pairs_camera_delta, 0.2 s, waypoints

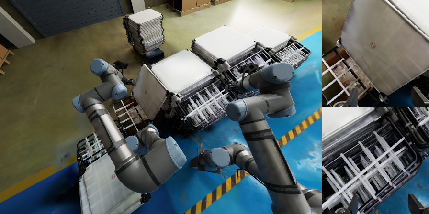R 456 -104 676, 16 5 99, 98 5 -17, 73. L -229 -162 789, 17 6 98, 98 6 -17, 76. Camera 1587, -8 -51 -86

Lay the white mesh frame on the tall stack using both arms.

R: position x=+4 y=+34 z=+38 rotation rx=-11.9 ry=+9.5 rz=-11.3 grip=-23 | L: position x=-13 y=+20 z=+48 rotation rx=-2.8 ry=+0.2 rz=-4.4 grip=-31
